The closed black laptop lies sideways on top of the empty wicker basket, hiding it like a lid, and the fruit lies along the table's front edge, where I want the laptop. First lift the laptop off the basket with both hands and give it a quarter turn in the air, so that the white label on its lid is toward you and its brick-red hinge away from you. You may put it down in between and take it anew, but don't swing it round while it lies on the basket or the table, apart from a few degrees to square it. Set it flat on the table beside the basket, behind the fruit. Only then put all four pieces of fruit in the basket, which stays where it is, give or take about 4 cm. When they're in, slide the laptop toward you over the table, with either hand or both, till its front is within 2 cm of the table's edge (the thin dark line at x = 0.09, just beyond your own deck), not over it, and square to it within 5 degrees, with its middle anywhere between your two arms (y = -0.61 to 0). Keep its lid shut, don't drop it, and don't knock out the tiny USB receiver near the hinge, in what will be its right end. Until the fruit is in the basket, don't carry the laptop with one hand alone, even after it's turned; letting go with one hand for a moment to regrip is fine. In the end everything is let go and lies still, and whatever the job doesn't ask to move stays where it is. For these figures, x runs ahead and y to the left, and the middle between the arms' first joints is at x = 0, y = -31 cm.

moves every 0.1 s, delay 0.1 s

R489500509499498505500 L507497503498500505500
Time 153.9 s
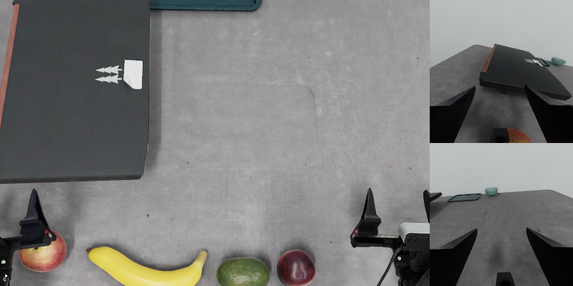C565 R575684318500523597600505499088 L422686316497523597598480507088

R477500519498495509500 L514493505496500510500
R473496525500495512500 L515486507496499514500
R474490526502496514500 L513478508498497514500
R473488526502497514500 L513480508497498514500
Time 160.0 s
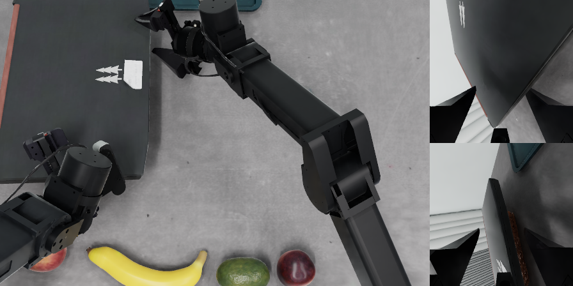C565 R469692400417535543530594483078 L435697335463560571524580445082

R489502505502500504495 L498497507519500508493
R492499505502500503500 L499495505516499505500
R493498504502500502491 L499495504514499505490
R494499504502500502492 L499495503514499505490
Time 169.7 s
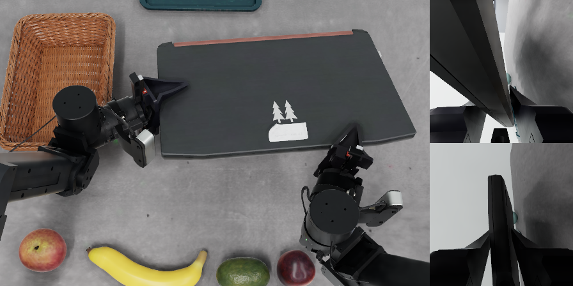C565 R559674338540508592491600496033 L494683365587511548491599492031

R514544485488513494490 L520510505503511503490
R509546491486508493490 L510511501503506505490
R505547495485505494490 L504513500503503507490
R504549496484504494490 L503515500503503509490
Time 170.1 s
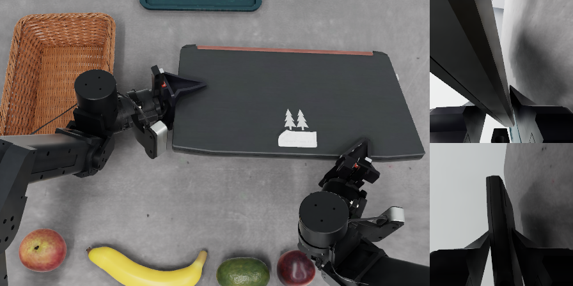C565 R562678335545513588487599493034 L499687366590516541487599489031

R504549495484504493490 L503515500503503509490
R505546495485504492490 L503512499504503507490
R506543494486505491490 L504509499505503505490
R507540493487505490490 L504507499505503504490
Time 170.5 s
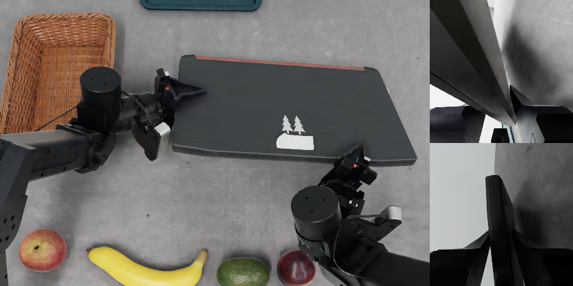C565 R561684336543522588482597485034 L498693366588525540479597484033

R508538492488506490490 L505505499506503504490
R508540492487505489490 L505506498505504504490
R508542492486505489490 L505509497504504505490
R509543491485504488490 L505509496503504504490
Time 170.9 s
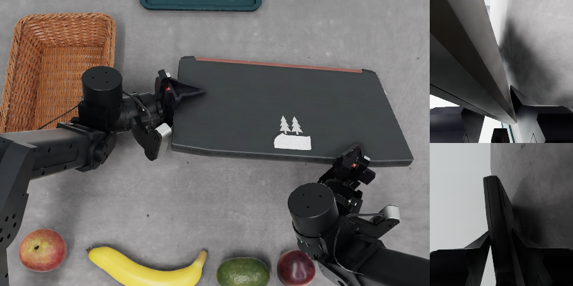C565 R561686337543524587477596485034 L498695367587528541475596486034

R509541490485504487490 L505506496502503503490
R508540489485503485490 L506506495501503502490
R508540489485503485490 L506506494501503502490
R509539489485503485490 L505506494501503502490
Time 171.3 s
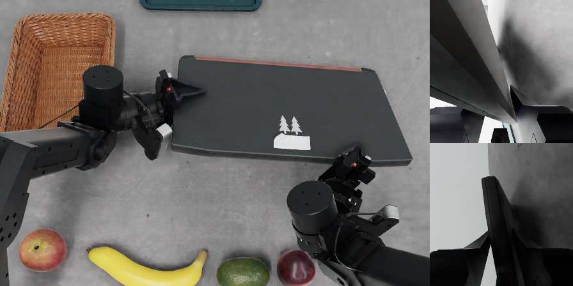C565 R561686337543525587475596485034 L498695368587528541474596487034

R509539489485503484490 L505506494501503502490
R508539489485503484490 L505506495501503502490
R509536490485503484490 L505505494499503501490
R509532490486502484490 L505502495498503500490
